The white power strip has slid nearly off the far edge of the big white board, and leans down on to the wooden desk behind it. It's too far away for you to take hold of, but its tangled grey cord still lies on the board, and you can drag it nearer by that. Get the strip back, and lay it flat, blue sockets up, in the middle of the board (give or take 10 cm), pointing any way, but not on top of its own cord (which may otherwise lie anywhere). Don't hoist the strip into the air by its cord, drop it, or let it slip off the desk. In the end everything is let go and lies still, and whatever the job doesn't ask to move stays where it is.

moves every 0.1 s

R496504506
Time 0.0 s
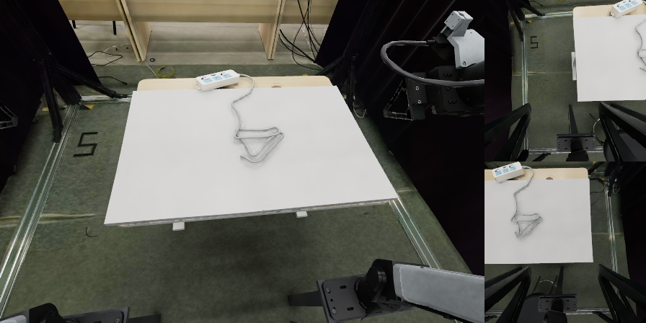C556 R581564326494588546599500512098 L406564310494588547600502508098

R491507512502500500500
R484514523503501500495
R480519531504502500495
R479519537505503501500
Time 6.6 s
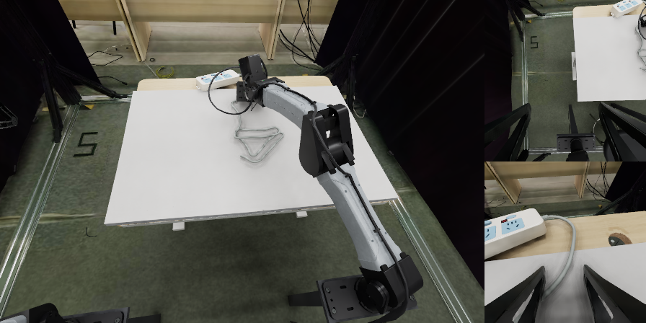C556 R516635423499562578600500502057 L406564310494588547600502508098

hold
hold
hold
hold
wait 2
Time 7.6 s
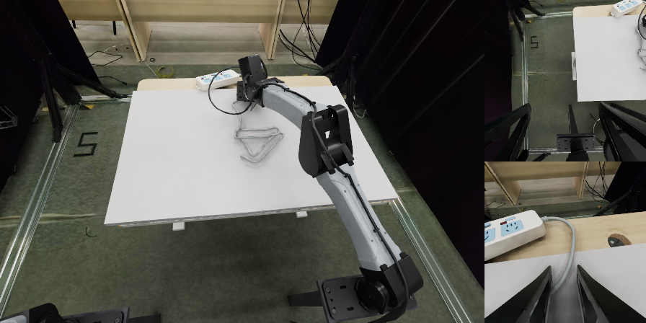C556 R516635423499561579600500501028 L406564310494588547600502508098

R501501499500500500463
R501503498499499499482
R500506496497498499495
R500508494496498499500
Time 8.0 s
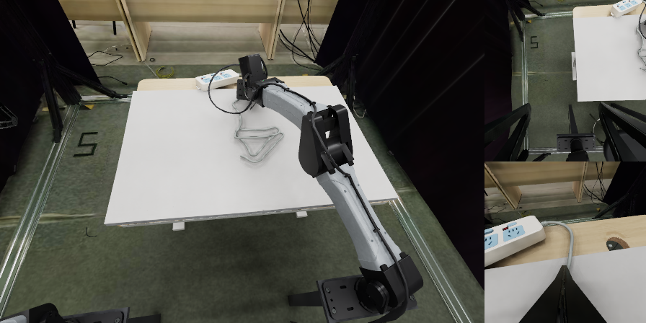C556 R517633424500559581600501500000 L406564310494588547600502508098

R499508494496498499500
R499508494496498499500
R500508494496498499500
R500508494496498499500
R499508494496498499500
R499508494496498499500
R500508494496498499500
R500508494496498499500
R500508494496498499500
R499508494496498499500
R499508494496498499500
R499508494496498499500
R500508494496498499500
R500508494496498499500
R500507495496498499500
R499507494496498499500
R500504496497499499514
R501502498498500499510
R504499503501503499529
R505495507504506499521
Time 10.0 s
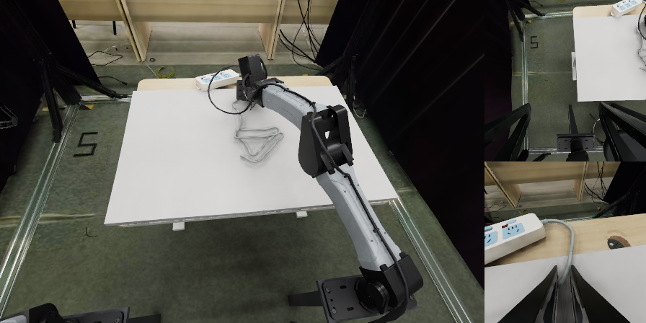C556 R516634424500559580600500500026 L406564310494588547600502508098

R506494509505506499512
R506496508504506499509
R506498507504506500509
R506499507504506500505
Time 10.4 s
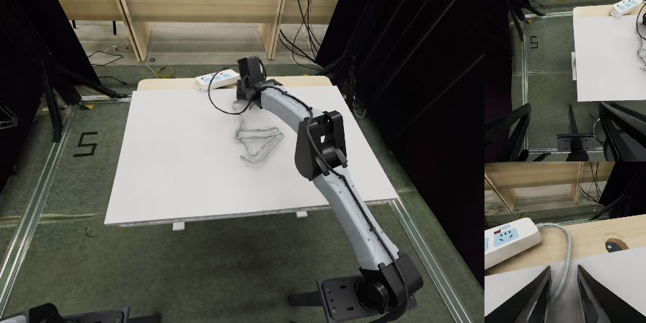C556 R518635426504557582600500495040 L406564310494588547600502508098

R506500505503506500500
R504501504503504500500
R504503502502503499500
R504503501
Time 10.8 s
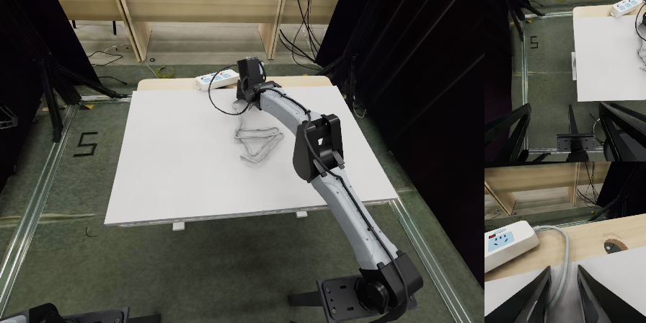C556 R518635428506555583600500493040 L406564310494588547600502508098

R503503500
R503503500
R503504500
R503503499
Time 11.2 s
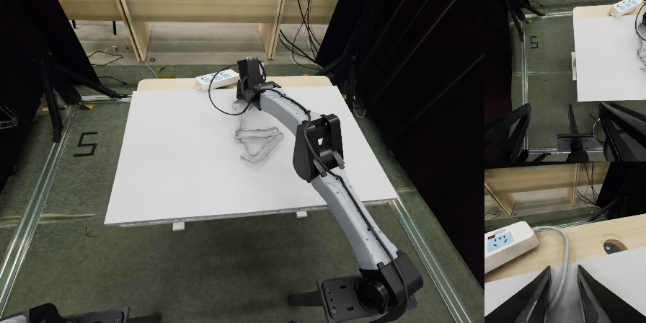C556 R518635428507554584600500492040 L406564310494588547600502508098

R503503499
R503503499
R503504498
R503503498
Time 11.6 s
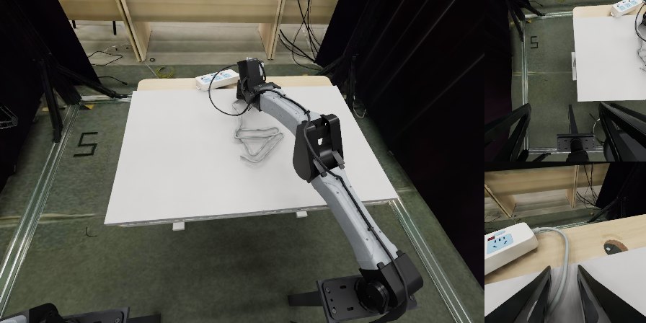C556 R518635428507553584600501492040 L406564310494588547600502508098

R503503498
R503503498
R502503498
R502504498
R503503498498501499460
R502503498498501499460
R503504498498501499483
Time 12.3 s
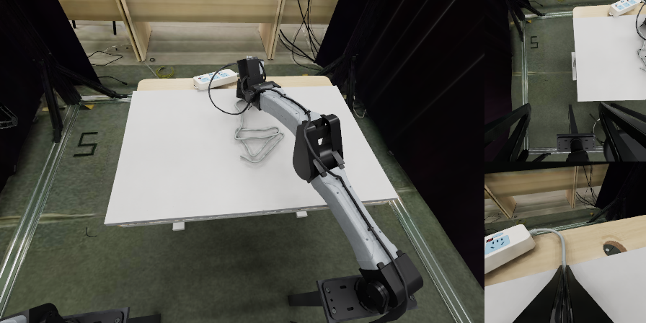C556 R518634428507553584600501491006 L406564310494588547600502508098

R502508497498500498495
R502506498498500499495
R502506498498500499495
R501506498
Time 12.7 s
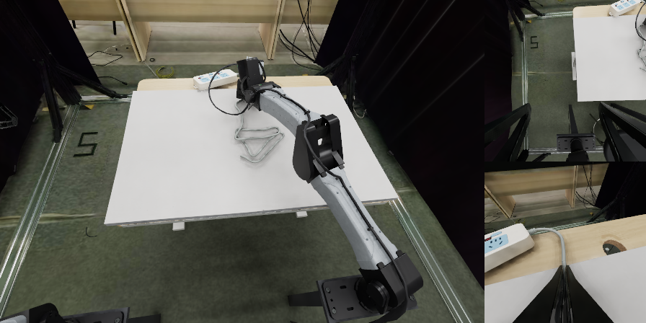C556 R518634428507553584600501491006 L406564310494588547600502508098

R500506497
R500506497
R500506497
R501506498
R501506498
R501506498
R500506497
R500506497
R500506498
R501506498
R501506498
R500506498
R502504494498498499495
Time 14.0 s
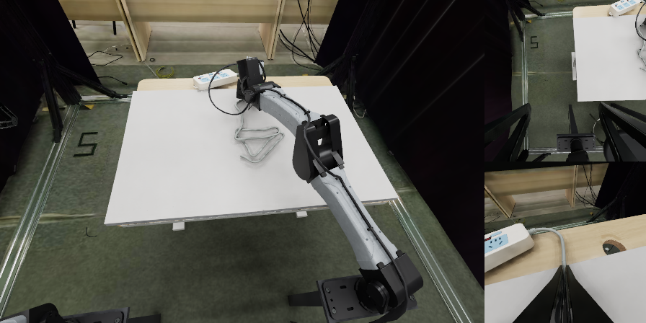C556 R518634428507553584600501491006 L406564310494588547600502508098

R503502491498497499495
R507498484497494499495
R510493478496491499495
R513492472495487498495
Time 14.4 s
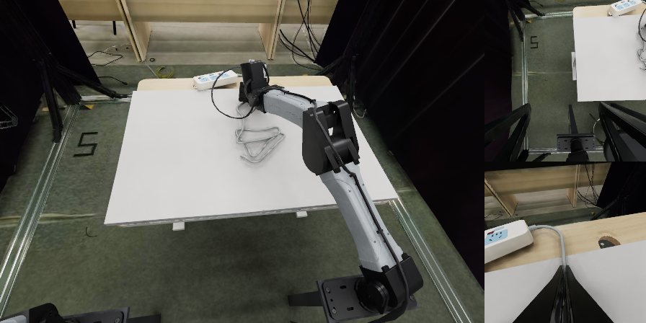C556 R521634423504554584600501495006 L406564310494588547600502508098

R515490469495484498495
R516490466496480498495
R517490464496478499495
R511490475498483499495
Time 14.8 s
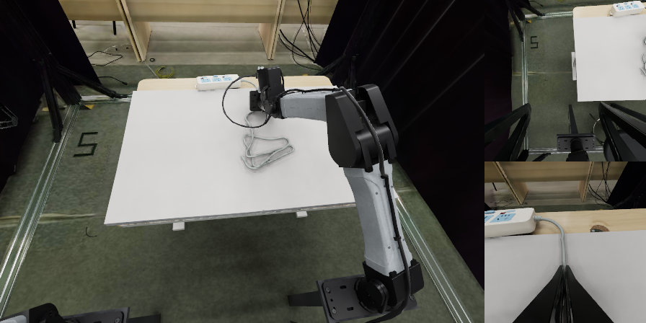C556 R526634412492559580599500511006 L406564310494588547600502508098

R510490474498482499495
R511491470498480499495
R510491473498484499495
R513491471497483499495
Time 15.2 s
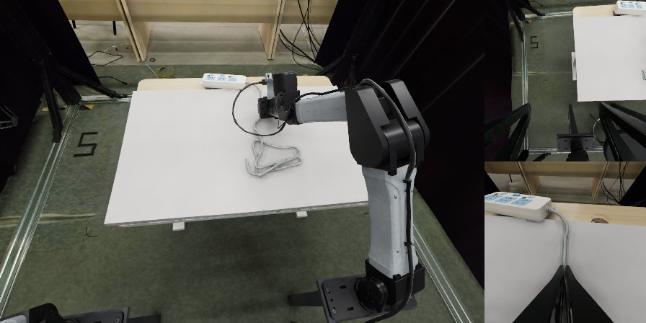C556 R530634404480561577597500525006 L406564310494588547600502508098

R513491467497480498495
R511491471498483499495
R513493466496482498495
R512491464497480499495
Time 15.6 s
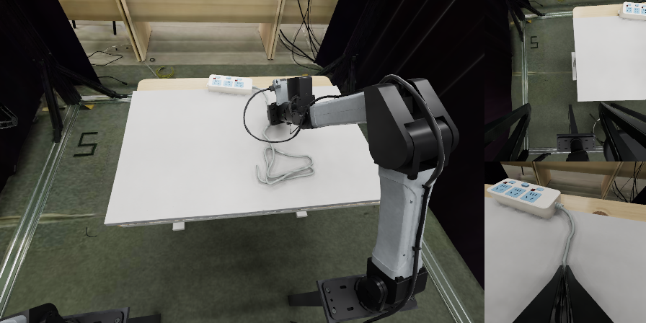C556 R535634396471563572592499538006 L406564310494588547600502508098

R507491469498482499495
R508492466497481499495
R507492466498481499495
R505492466497482500495
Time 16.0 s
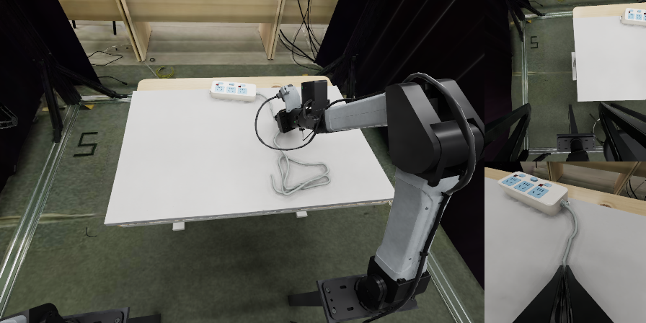C556 R540634387463566565586499550006 L406564310494588547600502508098

R505493468498486500495
R504494471498489501495
R503494472499491501495
R503494476499492501495
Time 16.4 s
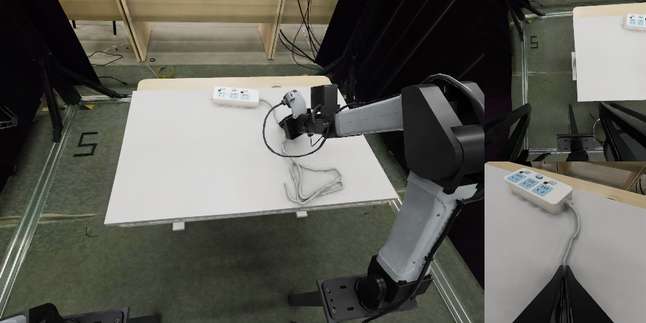C556 R543634381459567562583499556006 L406564310494588547600502508098

R502494479499493501495
R501494483499494501495
R501495484500495501495
R501495484500495501495
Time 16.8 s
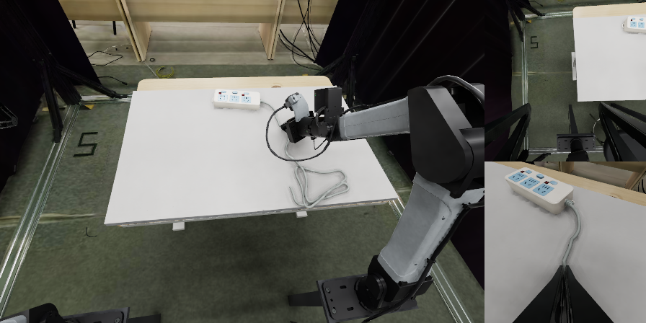C556 R544634378457567561581499558006 L406564310494588547600502508098

R502495483499496501495
R502495483499496501495
R501496485499496501495
R500496487499496501495
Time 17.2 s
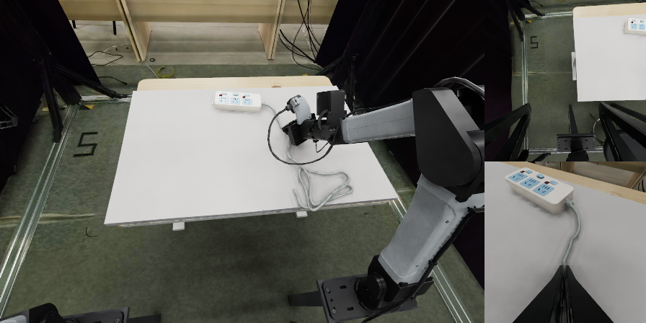C556 R545634375457567561581499558006 L406564310494588547600502508098

R500495490499496501495
R499495490499497501495
R499495490499497502495
R499495490499497502495
R499495490499497501495
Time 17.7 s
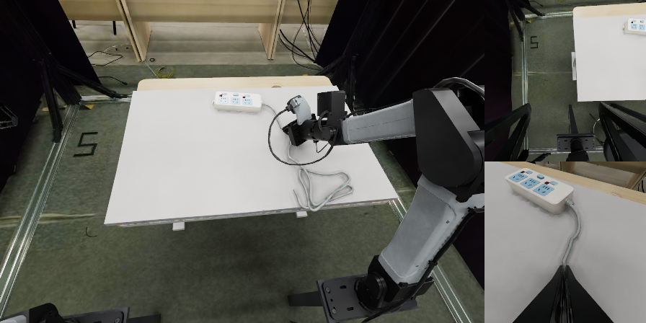C556 R545634375457567561581499559006 L406564310494588547600502508098

R499495490498497501495
R499495490498497501495
R499495490498497501495
R499495491498497501495
R499495490498497501495
R499496492499497501495
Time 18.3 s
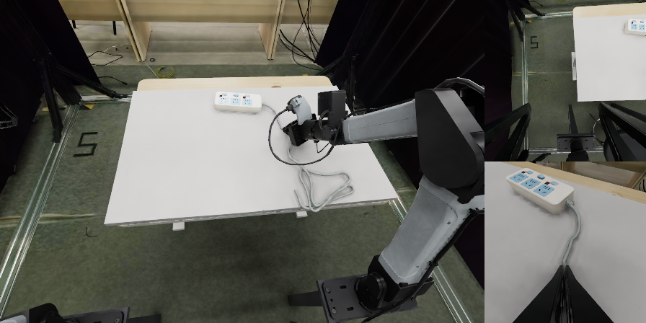C556 R545634375457567560581499559006 L406564310494588547600502508098

R499497493499497501495
R499497494500497501495
R498496494
R498496494
R498496494
R498496494
R498496495
R498495495
R498495495
R498495495
R498495495
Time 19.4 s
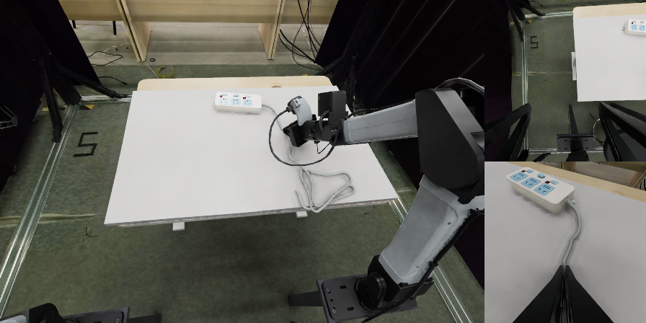C556 R545634374456567560580499559006 L406564310494588547600502508098

R498495494500495501495
R499496494499493501495
R500497492499487500495
R500498491499482500495
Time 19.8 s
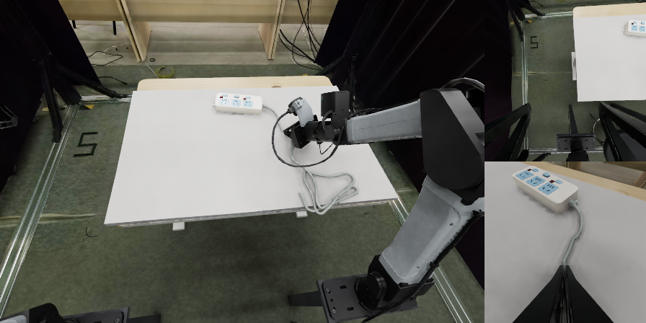C556 R545634372452568556576500565006 L406564310494588547600502508098

R499496491499478499495
R497497490499475499495
R496500487498472499495
R495503486498471499495
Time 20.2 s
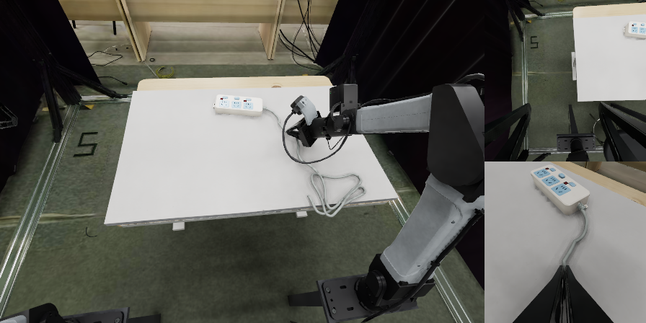C556 R547632370443569545561499579006 L406564310494588547600502508098

R496505483498471499495
R497505479498472499495
R500505471498475500495
R502505466498478500495
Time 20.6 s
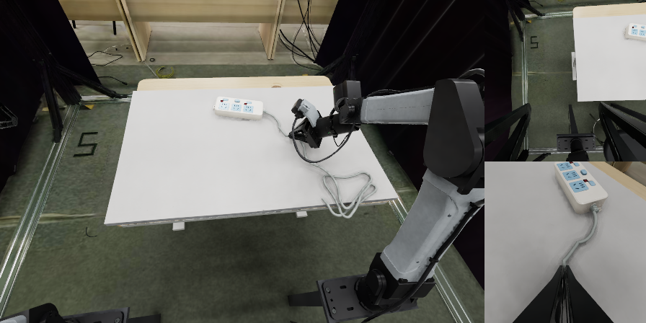C556 R548632365436571530541499591006 L406564310494588547600502508098

R505505462497481500495
R505503463498483500495
R504501466497487501495
R503500468497489500495
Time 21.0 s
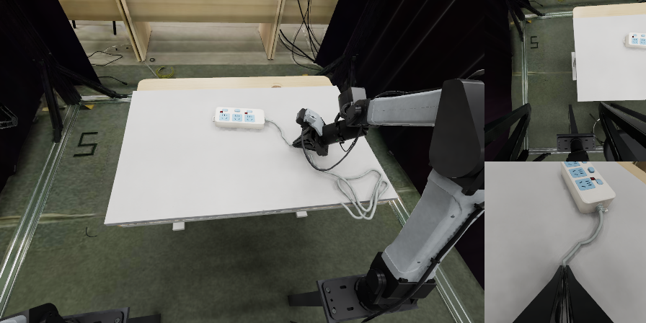C556 R551633358434572521528498596006 L406564310494588547600502508098

R503499472497491500495
R502500475497492500495
R502500478497493500495
R502500480497494500495
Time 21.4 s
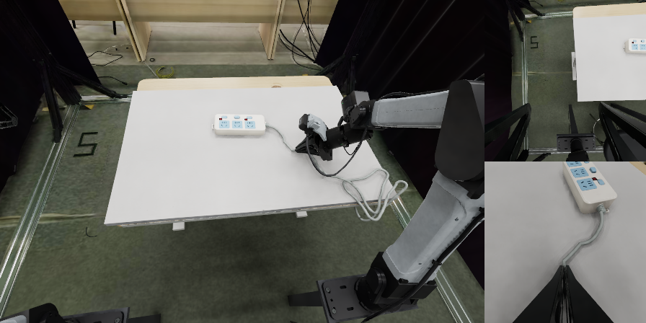C556 R552633353433572516522498598006 L406564310494588547600502508098

R501500483497496500495
R501500483497496500495
R502500483497496500495
R502500484497496500495
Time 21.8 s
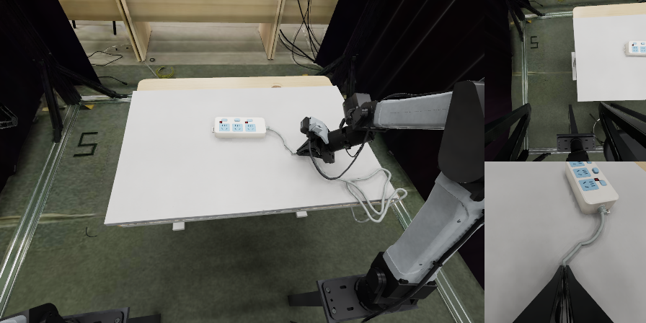C556 R553633350432572515518497598006 L406564310494588547600502508098

R501500486496497500495
R500500488496498500495
R500500490496499500495
R500500491496499500495
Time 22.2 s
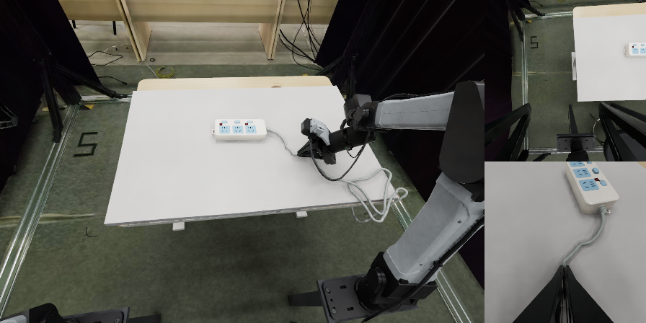C556 R553633349432572513517498599006 L406564310494588547600502508098

R500500491497499500495
R500500491497499500495
R500500492496499500495
R499500492496500500495
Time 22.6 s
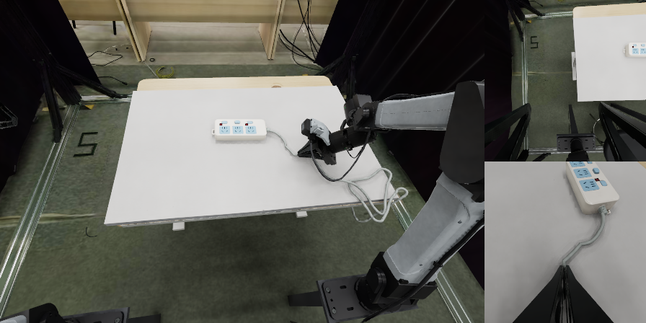C556 R553633348432572513517498599006 L406564310494588547600502508098

R499500493496500500495
R500500493497500500495
R500500493497500500495
R500500493497500500495
R499500493497500500495
R499501493497500500495
R500500494497500500495
R500500495497500500495
R500500495497500500495
R500500495497500500495
R500500495497500500495
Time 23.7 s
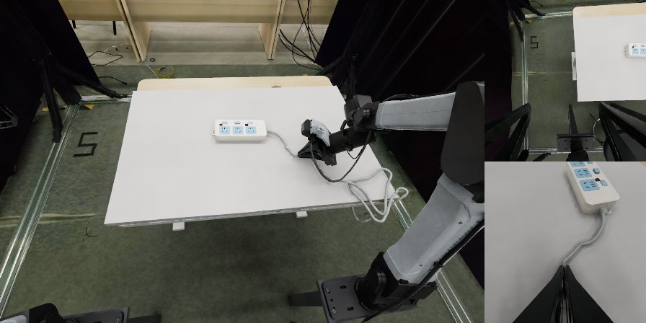C556 R553633348432572513517498599006 L406564310494588547600502508098

R500500495497500500495
R500500496
R500500497
hold
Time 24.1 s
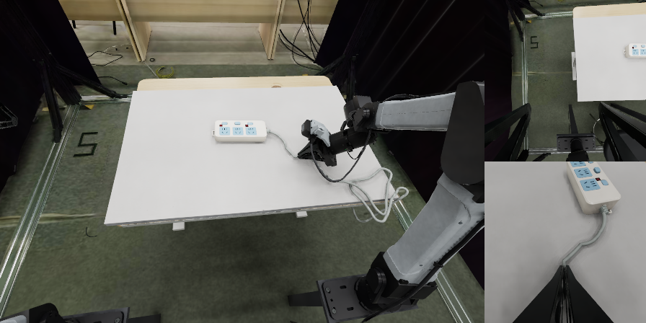C556 R553633347432572512517500599006 L406564310494588547600502508098

hold
hold
hold
hold
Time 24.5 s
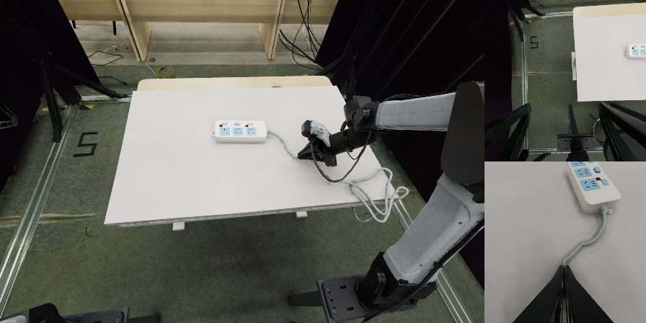C556 R553633347432572511517500599006 L406564310494588547600502508098

hold
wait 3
R500500506500502500495
R500500512500504500495
R500500523501509500495
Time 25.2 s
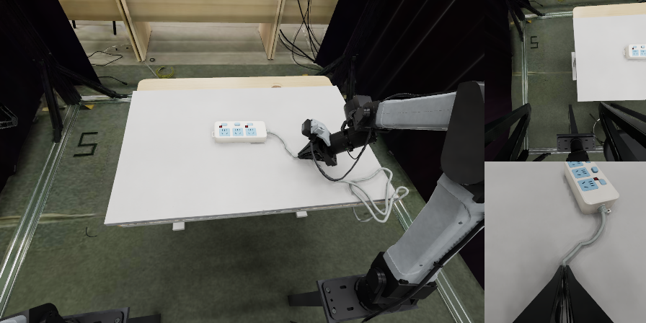C556 R553632347432573511518502598006 L406564310494588547600502508098

R500501531501512500495
R499502530502511500495
R499503531503510500495
R498505529503509500495
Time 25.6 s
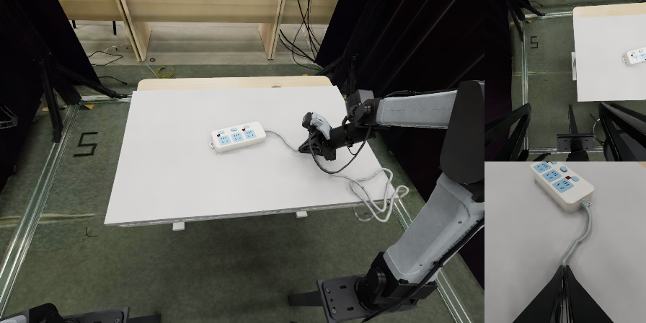C556 R554631353434573518529503596006 L406564310494588547600502508098

R497505529503508501495
R496504527503507501495
R496504524503506501495
R495504522503505500495
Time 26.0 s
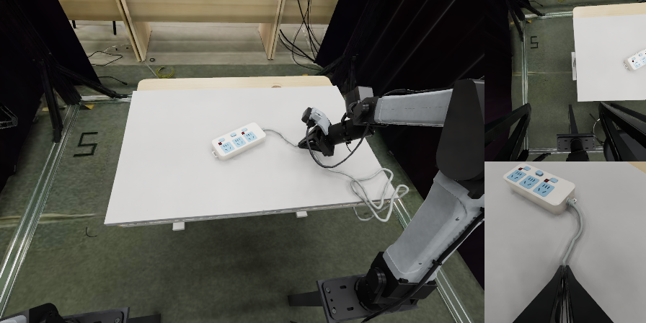C556 R554632357436574521536504593006 L406564310494588547600502508098

R495504522504504500495
R495504522504504500495
R496504521504504501495
R496504518504503501495
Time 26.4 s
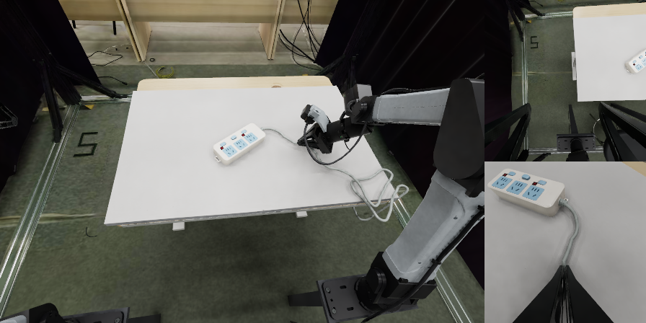C556 R554632360437574524539504592006 L406564310494588547600502508098

R496504515504502501495
R496504514504501500495
R496504513504500500495
R496504512504500500495
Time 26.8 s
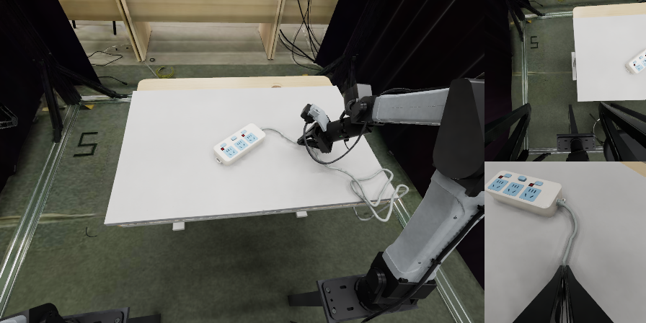C556 R554632360437574524540504591006 L406564310494588547600502508098

R496504512504500500495
R496504512504500500495
R496504512504500500495
R496504512504500501495
R496504512504500501495
R496503511504500501495
R496501510504500501495
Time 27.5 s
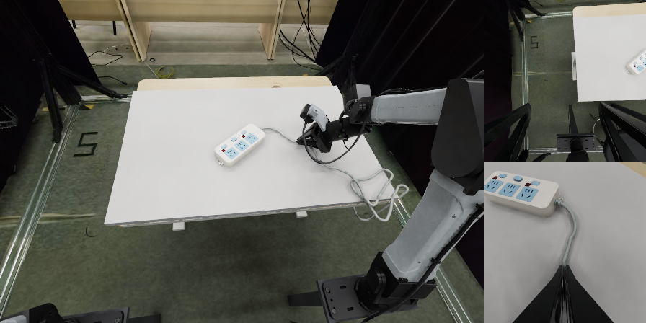C556 R554632361437574525541504591006 L406564310494588547600502508098

R496501509504499501495
R496501508503499500495
R497502508503499500495
R497502508503499500495
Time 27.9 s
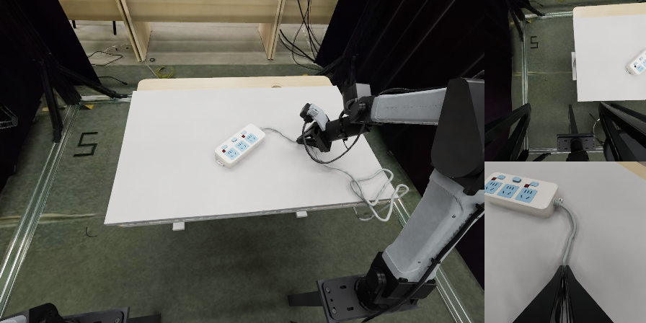C556 R554632361437574525541503591006 L406564310494588547600502508098

R497502507503499501495
R497502507503499501495
R497502507503499501495
R497502507503499501495
R497502507503499501495
R497502507503499501495
R497501506503499501495
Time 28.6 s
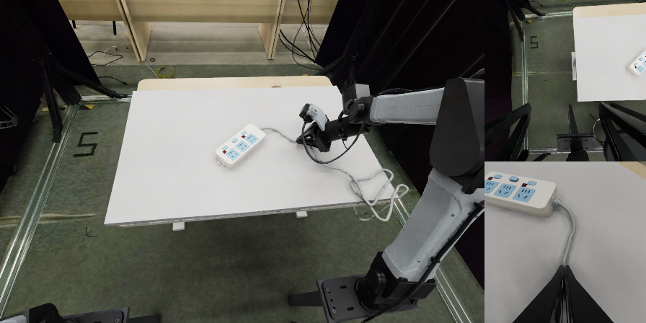C556 R554633362437574526541503591006 L406564310494588547600502508098

R497500505
R497499503
R498499502
R498499501
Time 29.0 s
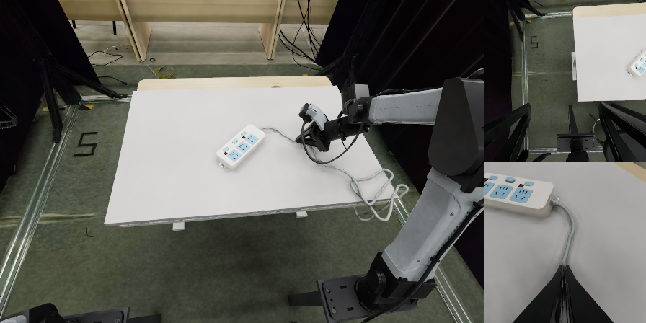C556 R554633363437573527541502591006 L406564310494588547600502508098

R498499501
R498499501
R498499501
R498499501
R498499501
R498499501
R498499501
R498499500
hold
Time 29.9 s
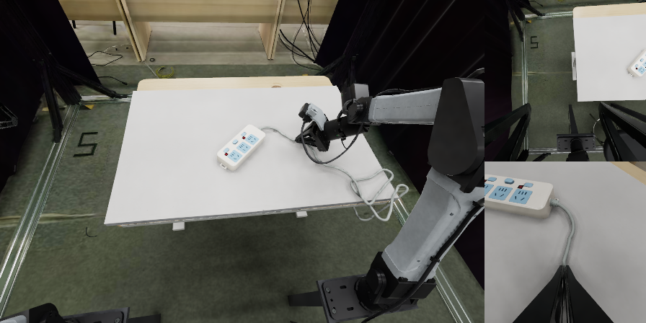C556 R553633363437573527540501592006 L406564310494588547600502508098

hold
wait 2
R500499500500500500514
hold
hold
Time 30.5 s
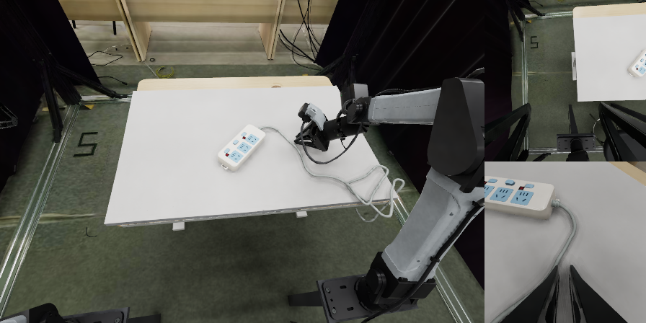C556 R553633363437573527540501592018 L406564310494588547600502508098

R501500500500501500491
R502499500500501500491
R502500500500501500495
hold
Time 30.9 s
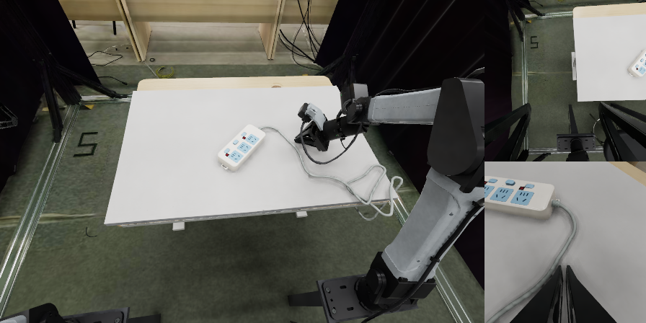C556 R553633363437573527540501592009 L406564310494588547600502508098

hold
hold
R502498500500501500518
R501497500500501500518
R502485499500501500524
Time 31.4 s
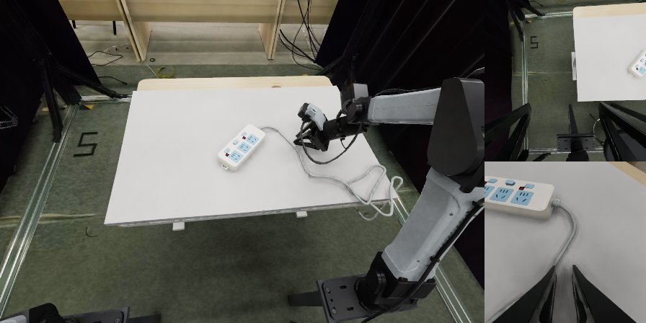C556 R553633363437573527540501592029 L406564310494588547600502508098

R502473498500501500515
R507455494499503499513
R512438492500505498506
R525433485498510495507
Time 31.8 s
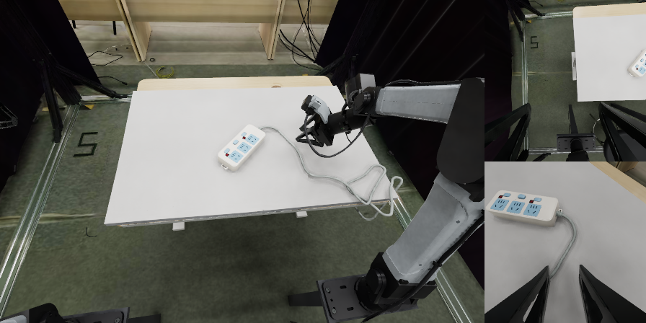C556 R553622362437573527540501592045 L406564310494588547600502508098

R537438478495514492505
R550449471490519489506
R555457466488522488500
R556459463487523487506
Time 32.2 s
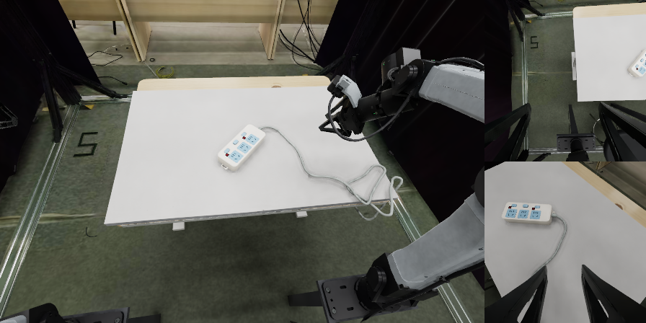C556 R566605356447578534554500584052 L406564310494588547600502508098

R555458462487523487505
R553458463487522487506
R551460463487521487500
R541470466488517489500
